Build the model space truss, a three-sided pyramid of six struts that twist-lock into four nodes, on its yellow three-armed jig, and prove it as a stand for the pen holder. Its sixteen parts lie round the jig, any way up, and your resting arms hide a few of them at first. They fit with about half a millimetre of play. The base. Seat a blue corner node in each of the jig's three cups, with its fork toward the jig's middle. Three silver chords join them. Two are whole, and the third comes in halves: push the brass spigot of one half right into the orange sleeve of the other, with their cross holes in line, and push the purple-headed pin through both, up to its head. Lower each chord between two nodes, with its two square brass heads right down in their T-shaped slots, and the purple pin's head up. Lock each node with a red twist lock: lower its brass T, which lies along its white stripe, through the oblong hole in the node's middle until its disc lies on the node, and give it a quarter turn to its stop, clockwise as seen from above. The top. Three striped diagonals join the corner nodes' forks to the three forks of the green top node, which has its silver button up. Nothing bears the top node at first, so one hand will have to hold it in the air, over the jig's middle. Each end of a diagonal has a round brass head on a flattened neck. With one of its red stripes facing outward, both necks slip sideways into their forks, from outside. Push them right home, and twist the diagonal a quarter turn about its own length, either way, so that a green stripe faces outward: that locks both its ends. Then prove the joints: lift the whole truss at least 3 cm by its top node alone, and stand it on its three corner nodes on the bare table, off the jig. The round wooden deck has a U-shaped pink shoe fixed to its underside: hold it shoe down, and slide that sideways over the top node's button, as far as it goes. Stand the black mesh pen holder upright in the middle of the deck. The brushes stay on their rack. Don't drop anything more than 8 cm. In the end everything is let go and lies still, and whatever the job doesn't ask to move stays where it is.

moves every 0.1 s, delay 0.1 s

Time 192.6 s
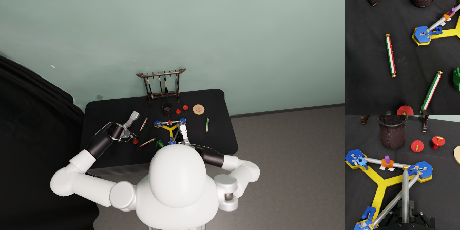C564 R507798358474561575594500533012e601756286 L427793348515597521587497451057e379706271

R464496507501489501490e482506511 L498505495494498504500e505493513
R464497507501489500490e481506511 L497506495494498504500e505491513
R464498507500490500490 L495505496495498505500
R464498508501490500490 L496505496494497505500
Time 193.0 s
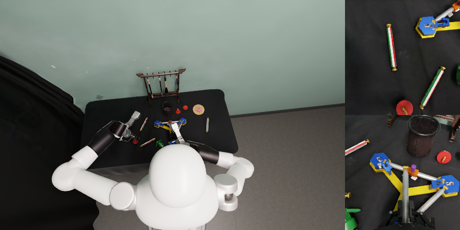C564 R494798359464561570589500546012e595757291 L426794346510598515588498453057e380704275

R466499507501490500490 L497506495494497504500
R470500506501491500490 L497505496495498503500e506489512
R479499505501494500490 L497504496496499503500e506486510
R489506503 L496502498497499503500
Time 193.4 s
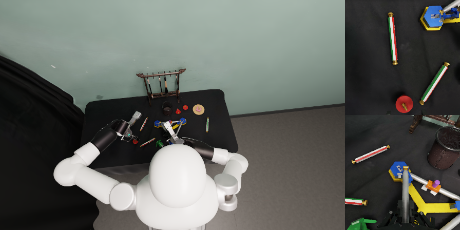C564 R482798361455560566582500557012e590757295 L426796344505600507590498456057e382703279

R496512502 L497503498497498502500
R498513500 L497504497497498502500
R498511499 L498503497498499502500e506487509
R498509499500499500490 L498502498498500502500e507484509
